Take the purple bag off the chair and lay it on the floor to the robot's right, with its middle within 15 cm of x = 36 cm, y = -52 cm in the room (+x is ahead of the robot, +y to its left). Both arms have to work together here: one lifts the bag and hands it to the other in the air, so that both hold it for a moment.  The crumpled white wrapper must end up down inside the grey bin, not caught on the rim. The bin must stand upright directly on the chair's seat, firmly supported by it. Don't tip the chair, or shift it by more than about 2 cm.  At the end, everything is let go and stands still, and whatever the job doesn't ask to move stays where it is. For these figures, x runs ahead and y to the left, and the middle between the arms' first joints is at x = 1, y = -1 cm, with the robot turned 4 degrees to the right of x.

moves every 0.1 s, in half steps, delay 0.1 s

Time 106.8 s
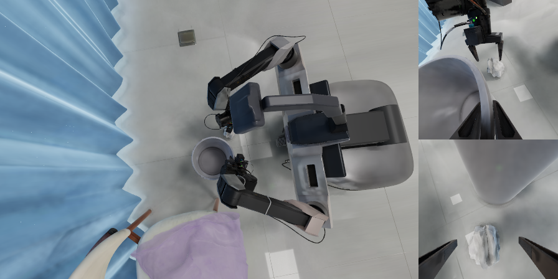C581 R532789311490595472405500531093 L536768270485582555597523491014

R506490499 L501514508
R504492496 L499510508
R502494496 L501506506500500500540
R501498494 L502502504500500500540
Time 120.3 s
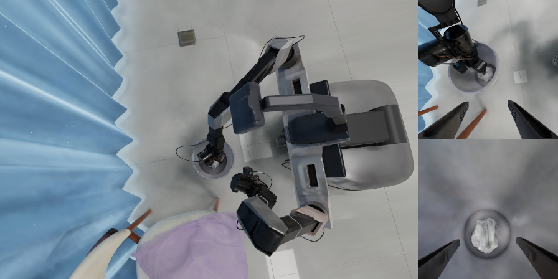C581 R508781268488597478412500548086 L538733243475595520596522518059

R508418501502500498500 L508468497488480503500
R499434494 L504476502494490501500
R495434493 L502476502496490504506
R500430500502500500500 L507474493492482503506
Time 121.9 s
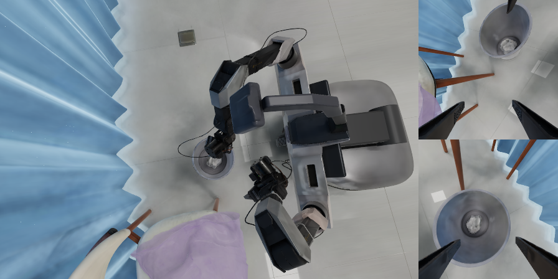C581 R509735277469593481407475526083 L549716228467590471570544556072

R502426524500484522500 L495476473487478511507
R504434520500486518500 L496480476487484509500
R502430518498486520495 L490480479487486509500
R502428524500482524495 L486478475485480511500
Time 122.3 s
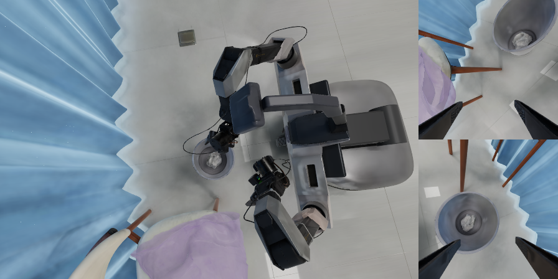C581 R509724281459589479409462516081 L548711222466584459558554562078

R506436523500486518500 L486482481485484509500
R506432523498488518500 L480482482483484508500
R506426525500484522500 L474480477483480510500
R508434525500486520500 L476482482485484509500
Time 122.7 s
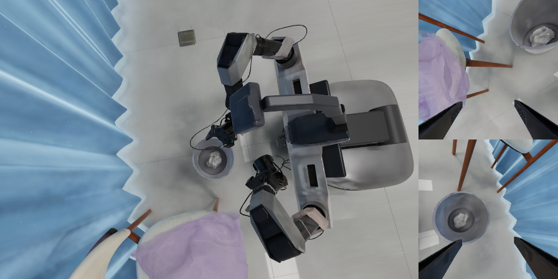C581 R510713286450583475414449504079 L544707217466577446544564563078

R506432525498486520500 L470482481483482508500
R507428529500484522500 L462480478481480510500
R507434527498486520500 L466484483483482510500
R507432527498486520500 L462486482483482510500
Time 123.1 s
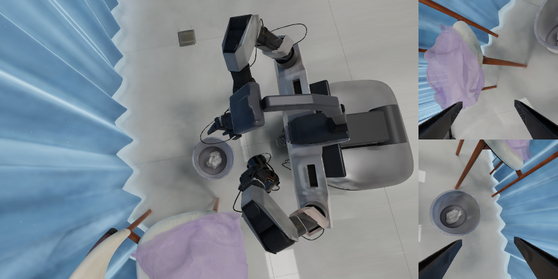C581 R510701291441575470422437494079 L538703213468568434531573561078

R509428531500486522500 L456486480481482510500
R511434527498488518500 L458488480483482508500
R511434529496486520500 L477496490492490503500
R509434531498486520500 L492500499
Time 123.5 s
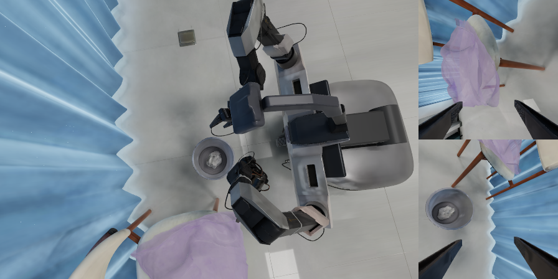C581 R512689296435567465433427485079 L531700209472559424520580556078

R509438531496488518500
R506458519497494512500
R506468517497496508500
R507470515499492508500
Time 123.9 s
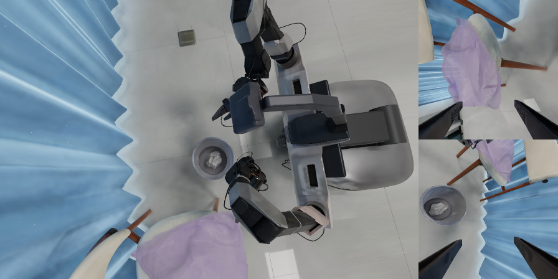C581 R513681300431561460441421481079 L531700209472559424520581556078

R509470515499492510500
R505472515497496508500
R507480511497496506500
R505482511499496506500
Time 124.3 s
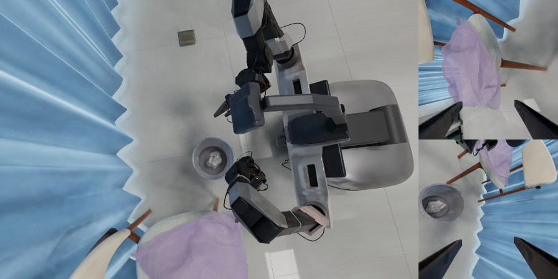C581 R514676302430557457447418479079 L531700209472559424520581556078

R505484511
R505484509500498504500
R505482509499496506500
R505488507
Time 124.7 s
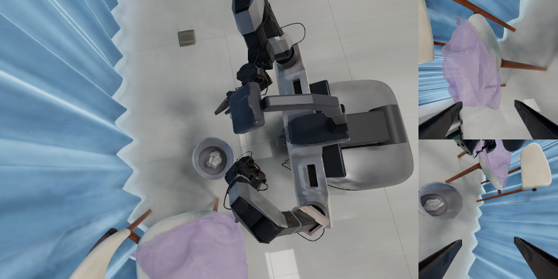C581 R514674304429555456450416477079 L531700209472559424520581556078

R504494504
R502496502
hold
hold
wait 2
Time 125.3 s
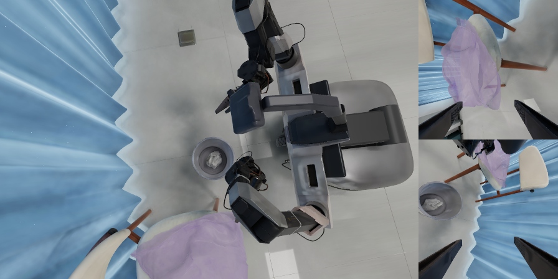C581 R514673304428554455451416477079 L531700209472559424520581556078

hold
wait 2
L495508485
L493516471
L494514461
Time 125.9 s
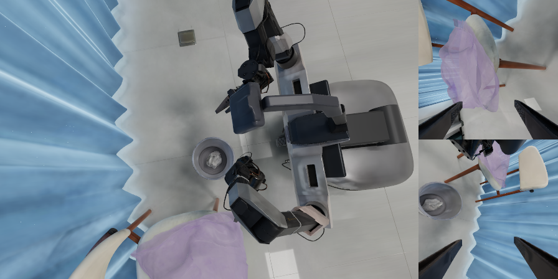C581 R514673304428554455451416477079 L530703208472559425523580555078

L494508463500496504500
L495504469
L498502482
L500500484
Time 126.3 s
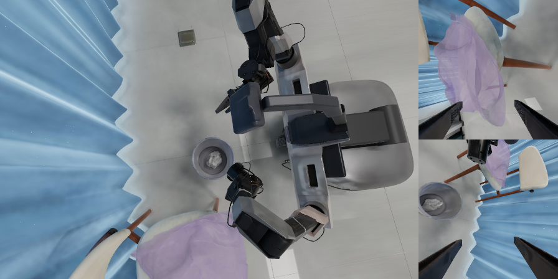C581 R514673304428554455451416477079 L529704203472559424522581555078

L497504486
L498504482
L500504482
L500504482
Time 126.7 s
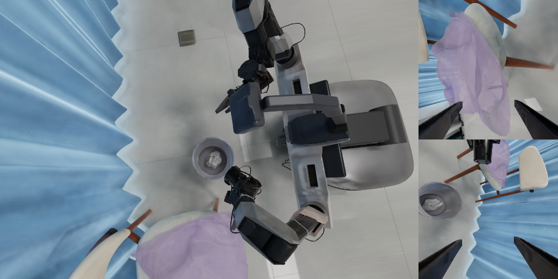C581 R514673304428554455451416477079 L528706201472559424522581555078

L499502486
L501500490500500502460
L502500496500500502460
L504498496500500502460
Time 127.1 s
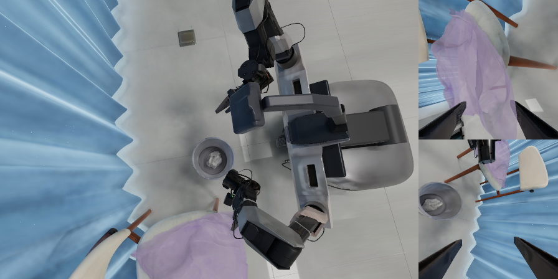C581 R514673304428554455451416477079 L528706199472559424521581555047

L502498498500500500460
L502498498500500500465
L500500500500500500478
L502504502502500498479
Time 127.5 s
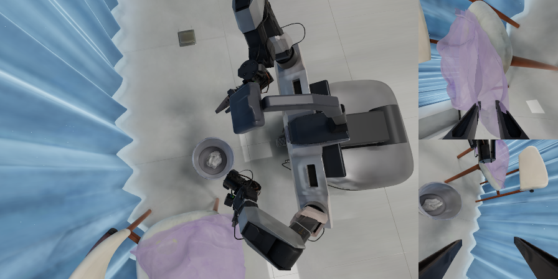C581 R514673304428554455451416477079 L528705199471558424520582554022

L502504502502500498479
L502502500502500498479
hold
hold
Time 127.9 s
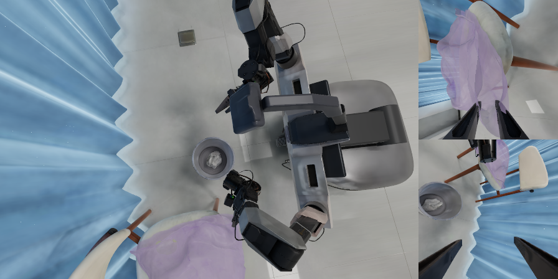C581 R514673304428554455451416477079 L528705199471558424520581555022

L502504500
hold
hold
hold
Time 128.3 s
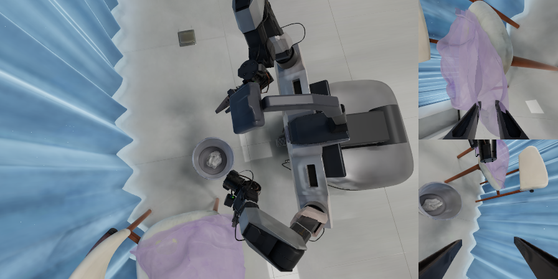C581 R514673304428554455451416477079 L528705199471558424520581555022

hold
L499474494498506500490
L493446487496514502490
L492408477492526503490
L489382471491530509490
